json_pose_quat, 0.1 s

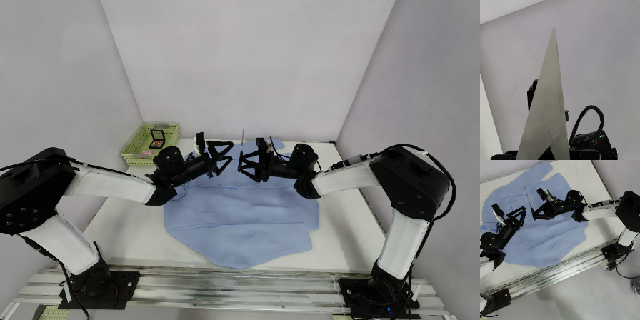R 284 -1 237, 3 100 9, -32 -8 95, 64. L 310 44 262, 53 -84 12, -34 -8 94, 83. Camera -172 4 652, 75 1 -66, 2 -100 2
{"right": {"position": [0.284, -0.001, 0.237], "rotation": [0.129, -0.096, 0.666, 0.728], "gripper": 0.064}, "left": {"position": [0.310, 0.044, 0.262], "rotation": [0.673, 0.660, 0.076, 0.325], "gripper": 0.083}}

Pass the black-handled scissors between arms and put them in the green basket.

{"right": {"position": [0.284, -0.001, 0.234], "rotation": [0.125, -0.093, 0.670, 0.726], "gripper": 0.057}, "left": {"position": [0.333, 0.019, 0.266], "rotation": [0.669, 0.670, 0.075, 0.312]}}
